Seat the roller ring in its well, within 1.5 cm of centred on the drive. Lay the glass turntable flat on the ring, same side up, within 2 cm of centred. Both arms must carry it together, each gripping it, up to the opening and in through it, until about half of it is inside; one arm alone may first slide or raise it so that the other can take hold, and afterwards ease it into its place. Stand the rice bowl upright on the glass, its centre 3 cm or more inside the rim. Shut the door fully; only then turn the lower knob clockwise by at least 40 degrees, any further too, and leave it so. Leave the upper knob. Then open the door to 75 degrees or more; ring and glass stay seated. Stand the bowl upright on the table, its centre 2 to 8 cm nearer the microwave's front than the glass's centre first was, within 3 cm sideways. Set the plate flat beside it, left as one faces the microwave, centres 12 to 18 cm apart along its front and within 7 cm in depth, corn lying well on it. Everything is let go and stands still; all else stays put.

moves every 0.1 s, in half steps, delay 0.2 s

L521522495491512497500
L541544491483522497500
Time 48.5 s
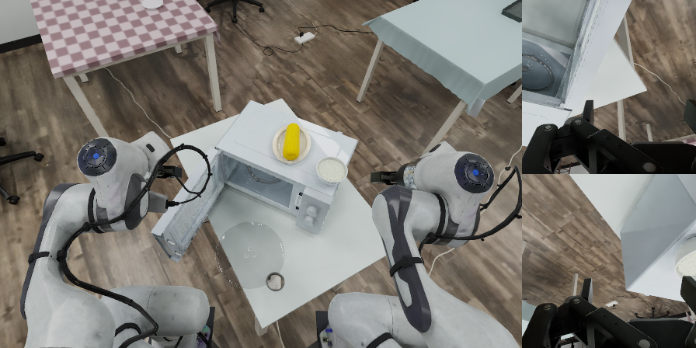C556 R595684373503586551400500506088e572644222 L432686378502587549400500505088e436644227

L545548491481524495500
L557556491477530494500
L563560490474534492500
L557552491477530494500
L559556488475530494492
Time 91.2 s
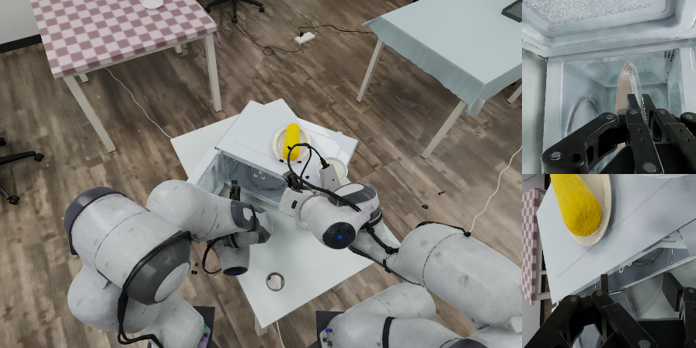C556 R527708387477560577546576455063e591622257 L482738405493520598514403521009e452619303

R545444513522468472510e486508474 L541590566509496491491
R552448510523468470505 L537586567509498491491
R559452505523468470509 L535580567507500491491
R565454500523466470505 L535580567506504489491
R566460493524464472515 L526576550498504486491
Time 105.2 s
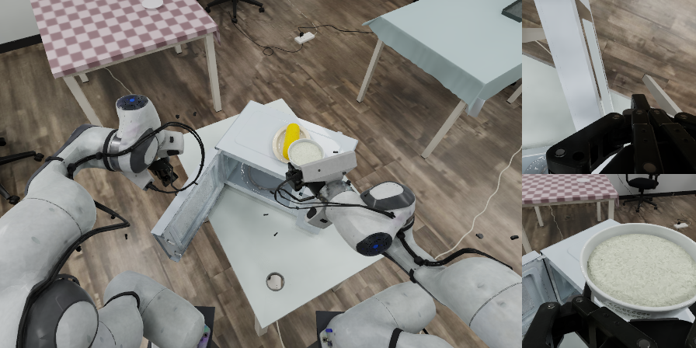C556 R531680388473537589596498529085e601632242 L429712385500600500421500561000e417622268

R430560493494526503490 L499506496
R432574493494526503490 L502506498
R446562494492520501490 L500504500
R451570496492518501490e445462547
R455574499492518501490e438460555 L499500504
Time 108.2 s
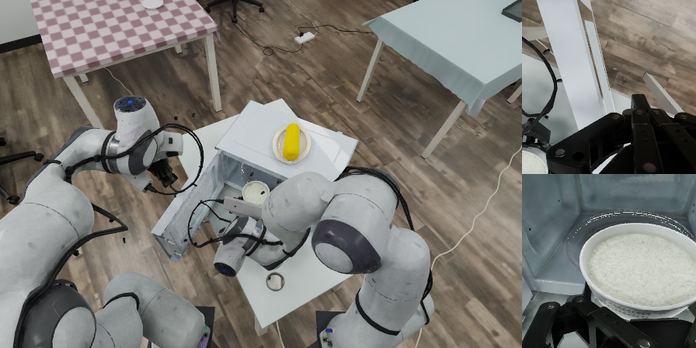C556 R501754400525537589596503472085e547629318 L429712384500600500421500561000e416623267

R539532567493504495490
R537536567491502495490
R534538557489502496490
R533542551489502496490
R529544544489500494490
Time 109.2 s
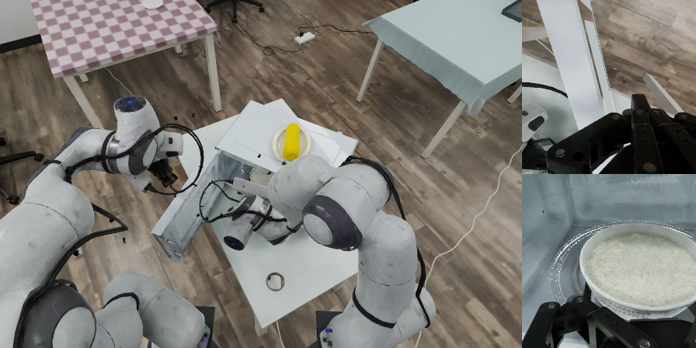C556 R507758422527535590595504470085e547636329 L429712384500600500421500561000e416623267

R520538511487500494490
R520538509487500494490
R520540509489500494490
R520540509489500494490
R519540507489500494490
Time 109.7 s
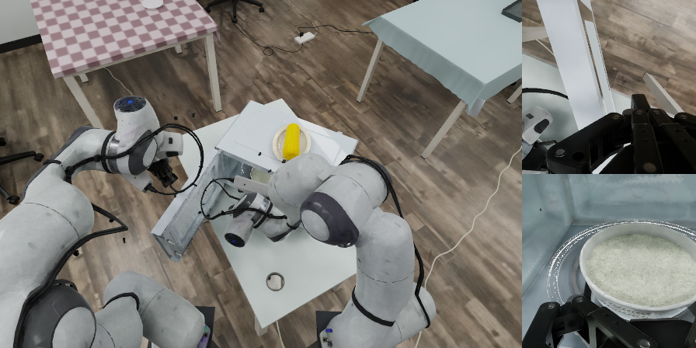C556 R508760424526535590595504470085e546638331 L429712384500600500421500561000e416623267

R519536503489500494490
R518532501489500494490
R518528497489500496490
R517526495489500496490
R517526495489500496490
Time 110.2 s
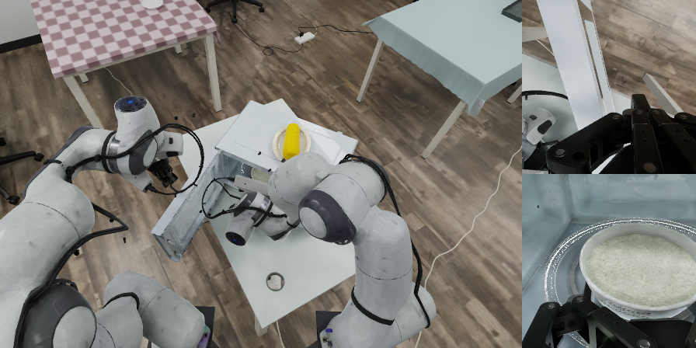C556 R508762426527535590595503470085e546639333 L429713385500600500421500561000e416622267

R517526495489500496490
R517522495491500493490
R514514496493500495490
R506508497
R501502496
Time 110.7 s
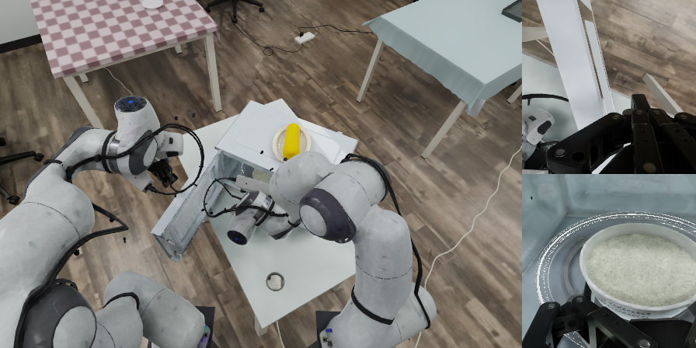C556 R510765426527538588596501470085e547639334 L429713385500600500421500561000e416622267

R499502496
R499502496
R499502496
R499502496
R499502496
R499502496
R499502496
R499502496
R499502496
R501500496
R499500496
R501500496
R501500496
R501500496
R501500496
R501500496500500500514
R501500496
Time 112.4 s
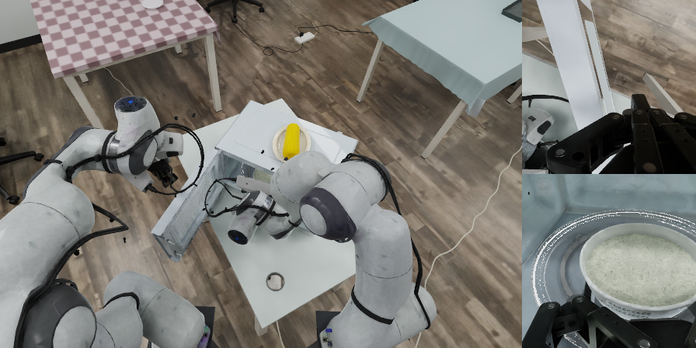C556 R510765426527539588596500471085e547639334 L429713385500600500421500561000e416622267

hold
hold
hold
hold
hold
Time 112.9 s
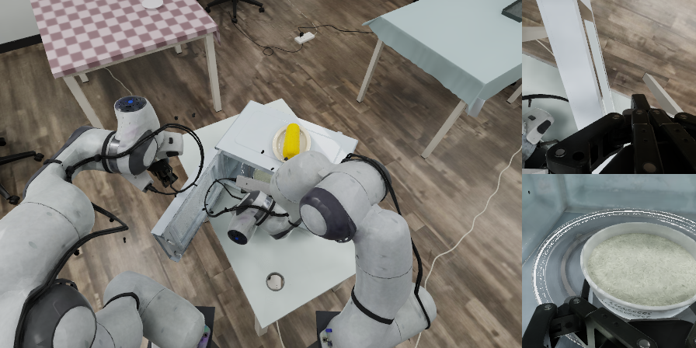C556 R510765425527539588596500471088e547639334 L429712385500600500420500561000e416622267

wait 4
R496502490
R493504481
R488498465
R484492452
R482482438
R479470431
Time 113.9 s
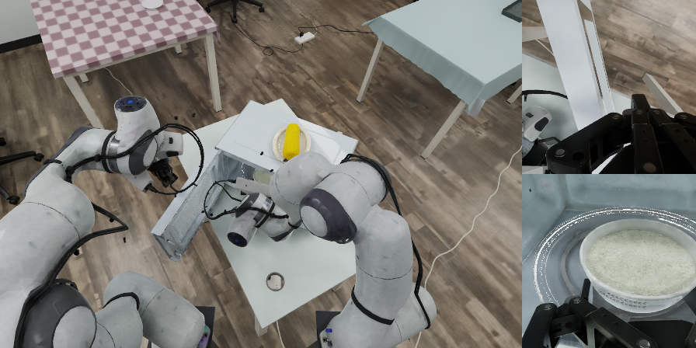C556 R509765422527539588596499471088e546638332 L429712385500600500420500561000e416622267

R477462423
R475456419
R482458440
R480462438
R479466434
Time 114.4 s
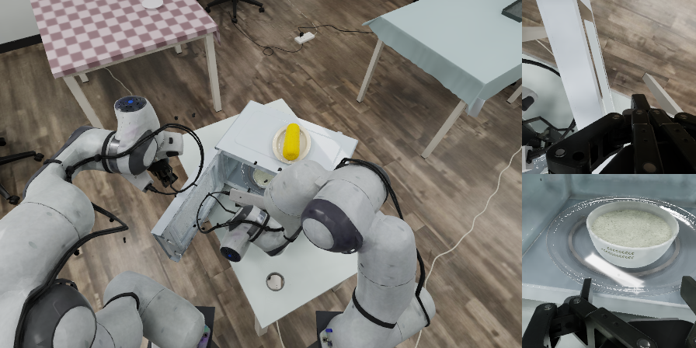C556 R504762407527541587596498471088e545634326 L429712385500600500421500561000e416622267

R480470436
R507466440509502492500
R536460448512504484500
R554460457513504480500
R564462455514504475487 L506518497
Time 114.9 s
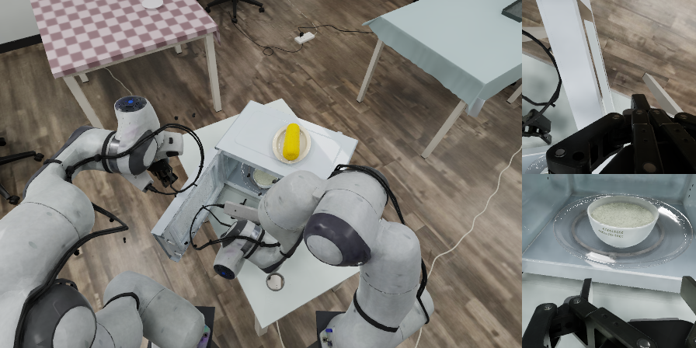C556 R503759395528539588596496471088e544631320 L429712385500600500421500561000e416622267

R565462453516502471487 L511534494
R554464457514500471488 L515542492
R553468453513500469493 L526550488
R553470451513500466493 L534554482
R542474459510500472493 L532544483
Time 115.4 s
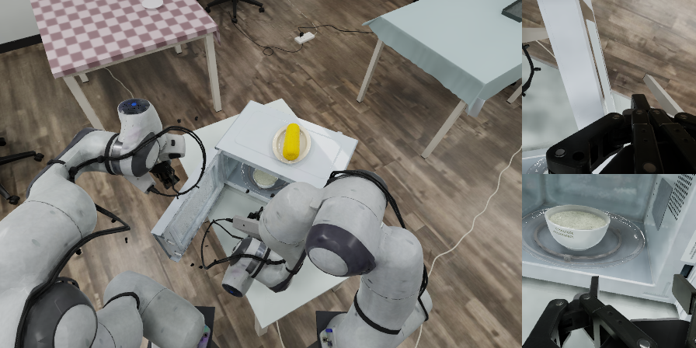C556 R518756385537526589592482467076e543630316 L430716384500600499421500561000e417622268

R540482457507500470493 L550532472
R541486455507502468494 L565518465
R536490458507502470494 L571510464
R535498452505500469500 L585504460
R538504447503500467500 L594502456503500493500
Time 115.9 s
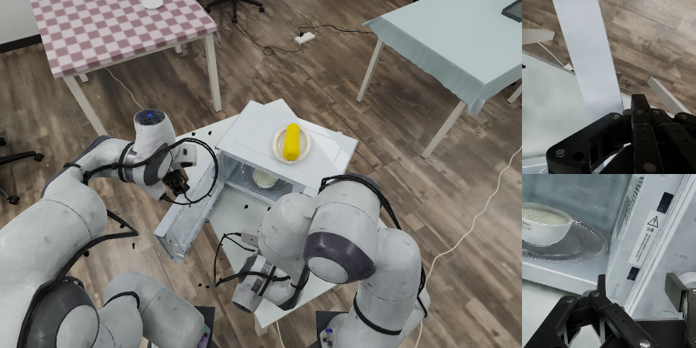C556 R530752375543513589587466463062e540630314 L438721381497600498421499561000e417622268

R533506452501500469500 L590500457503500491500
R534508448499500468500 L597498460502498488500
R537510443499500466500 L603496463502498488500
R532510448499500468500 L594496469502498488500
R513510466498498478500 L597498476502498488500
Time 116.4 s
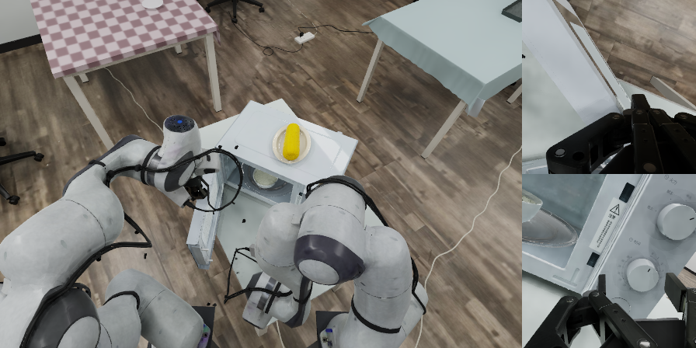C556 R541752365546504589578450462062e535633314 L453722377494600499421496561000e418621269

R495508483500498486500 L601500484500498488500
R487506494499498494500 L591504489500498488500
R484502499 L595506501498496490500
R482502499 L597508513497496492500
R482502499 L590508518497496492500
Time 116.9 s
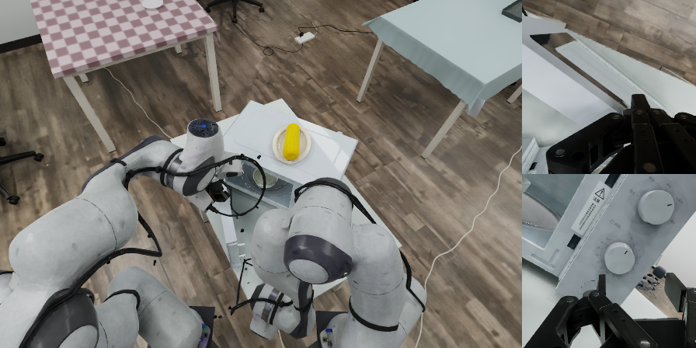C556 R545753361546500589573443462062e531636315 L469721375497600502422496562000e419620272

R484502501 L592506530495496495500
R486502500 L594506540495496495500
R490502502 L585506539495496495500
R494504501 L587506549495496495500
R498504498 L586506553495496495500
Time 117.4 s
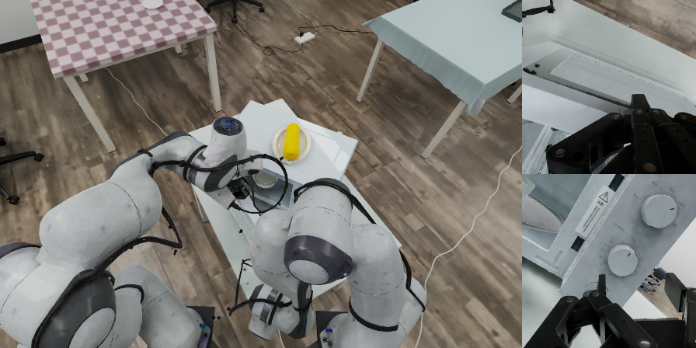C556 R543753361545500589573443463062e531637315 L484721379497600502421497562000e426618281

L577504552495496493500
L569504552495496493500
L561504549495496493500
L551504542497496494500
L544502535497498494500
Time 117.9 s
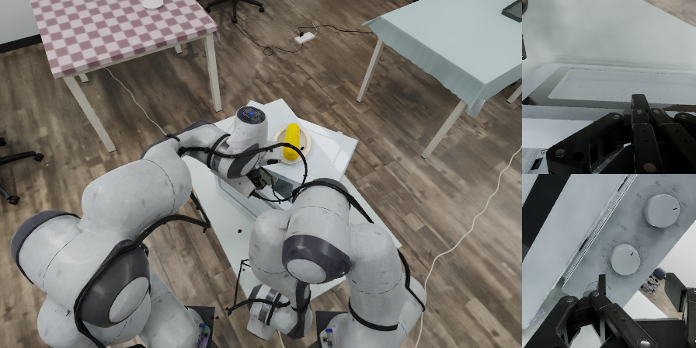C556 R543754361546500589573442463062e530637316 L496721388497600501421497562000e436616291

L532502523497498492500
L528502520497496492500
L523502517497496492500
L523500517497496492500
L525500516495496493500
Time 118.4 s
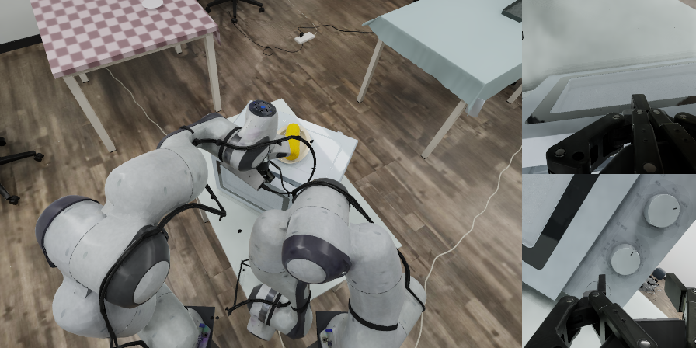C556 R543754361546500589573442463062e530637316 L500722393496600502421496562000e441616297

L525500516495498493500
L525502516495498493500
L520502511495498493500
L518500509496498490500
L518498511496498490500
